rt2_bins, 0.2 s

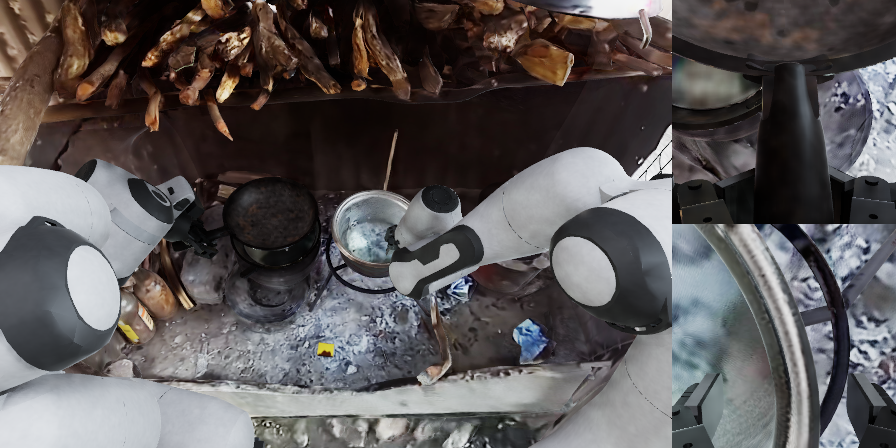R 480 -54 240, 22 13 -97, -83 -49 -25, 60. L 427 388 348, 28 -38 -88, -81 -58 0, 0. Camera -123 55 1099, 64 5 -76, 8 -100 0

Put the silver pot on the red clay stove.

0 128 128 126 128 128 128 75 128 128 128 128 128 128 254
